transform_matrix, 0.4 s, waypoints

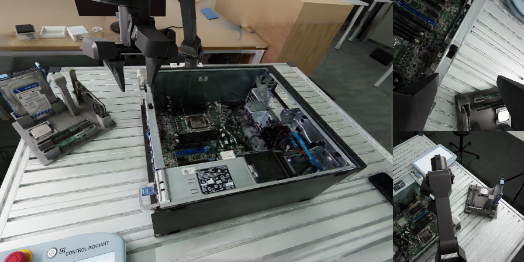R 438 87 220, 28 15 -95, 92 -33 22, 65. Camera 710 349 483, -63 -24 -74, -47 87 13
matrix: 0.279 0.919 0.277 0.438 0.933 -0.328 0.150 0.087 0.228 0.216 -0.949 0.220; gripper: 0.065

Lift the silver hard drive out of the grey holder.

matrix: 0.679 0.617 0.399 0.471 0.639 -0.763 0.093 -0.023 0.362 0.192 -0.912 0.235; gripper: 0.066
